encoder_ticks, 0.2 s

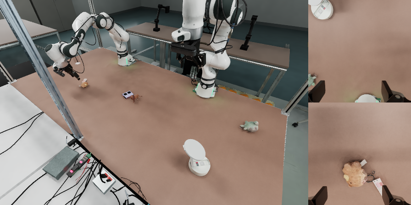R joints 2 38 1 -81 0 102 2, 628 -502 122, -31 -2 -95, 2 -100 1, 89. L joints -2 -5 2 -91 3 80 2, 491 545 494, -13 4 -99, -4 -100 -4, 89. Camera 1178 814 892, -60 -44 -66, -59 81 0
2067,2486,2056,1124,2046,3206,2066,89,2021,1989,2066,1015,2084,2960,2069,89

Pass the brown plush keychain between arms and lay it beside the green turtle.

2066,2504,2059,1141,2054,3211,2070,89,2021,1989,2066,1015,2084,2960,2069,89
